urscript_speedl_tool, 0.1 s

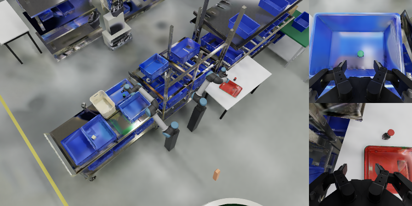R 1232 3237 2195, 30 92 24, 79 -10 -60, 72. L -436 3038 1757, -25 93 28, 76 1 64, 68. Camera 3835, 1 89 45, 100 -1 0

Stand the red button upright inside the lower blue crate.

speedl(in_tool([0.113, 0.249, 0.321, 0.05, 0.60, 0.24]), a=5) # right
rq_move(39) # right
speedl(in_tool([0.000, 0.000, 0.000, 0.00, 0.00, 0.00]), a=5) # left
rq_move(51) # left
